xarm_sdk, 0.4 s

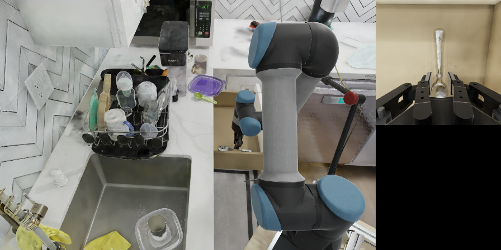R 450 -282 -151, 0 0 -100, -64 77 0, 27. Camera 48 516 814, 48 -53 -70, -74 -67 0
arm.set_servo_cartesian([449.9, -281.8, -151.3, -179.7, 0.1, -140.0])
arm.set_gripper_position(269)

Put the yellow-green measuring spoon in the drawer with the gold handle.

arm.set_servo_cartesian([473.6, -298.7, 4.5, -179.8, 0.1, -146.4])
arm.set_gripper_position(270)
